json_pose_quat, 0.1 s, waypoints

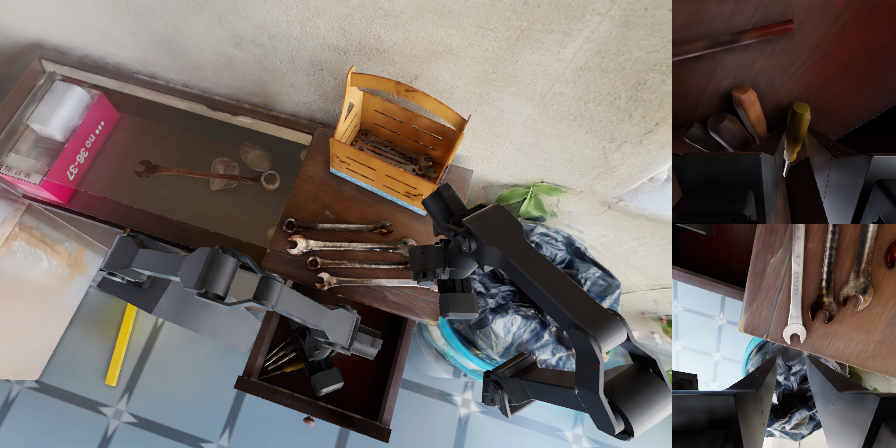R 163 -223 92, -2 -1 -100, 95 30 -2, 26. L -61 0 -126, -38 22 -90, -75 -64 16, 15. Camera -97 -82 881, 35 11 -93, 31 -95 0
{"right": {"position": [0.163, -0.223, 0.092], "rotation": [0.004, -0.593, -0.805, 0.008], "gripper": 0.026}, "left": {"position": [-0.061, 0.000, -0.126], "rotation": [0.017, -0.879, 0.421, 0.222], "gripper": 0.015}}

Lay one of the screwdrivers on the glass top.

{"right": {"rotation": [0.003, -0.592, -0.806, 0.007]}, "left": {"position": [-0.060, -0.006, -0.081], "rotation": [0.022, -0.880, 0.419, 0.222], "gripper": 0.000}}
